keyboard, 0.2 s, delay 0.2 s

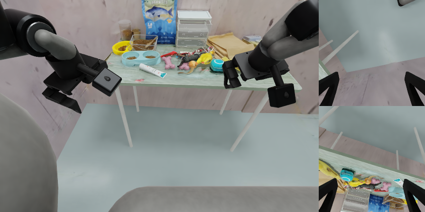R 230 265 355, 3 91 42, -96 14 -23, 89. L -181 272 300, 1 98 18, -40 17 -90, 89. Base. Camera 478, 0 72 70, 100 0 0

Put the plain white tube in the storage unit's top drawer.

L> x1 B 9 -2 0.0
